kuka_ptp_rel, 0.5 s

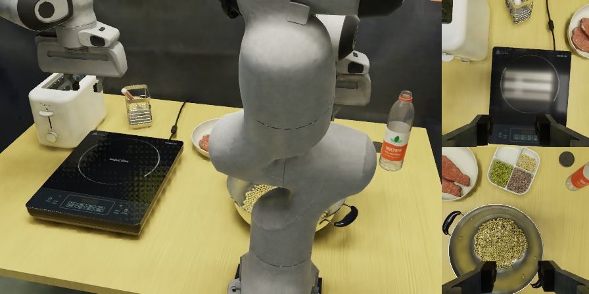R joints -3 -34 -5 -166 -4 130 37, 314 -414 242, -3 0 -100, 6 -100 0, 41. L joints -16 -24 -25 -153 -13 130 11, 293 124 261, -1 0 -100, 6 -100 0, 42. Camera -612 -403 745, 82 18 -55, 22 -98 0

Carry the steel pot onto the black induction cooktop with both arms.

R: PTP_REL {A1 -1.31, A2 2.84, A3 -1.45, A4 -1.42, A5 -1.57, A6 3.09, A7 -2.32}
R: GRIP(41.0)
L: PTP_REL {A1 -0.35, A2 9.36, A3 -7.03, A4 5.95, A5 2.41, A6 3.81, A7 -10.00}
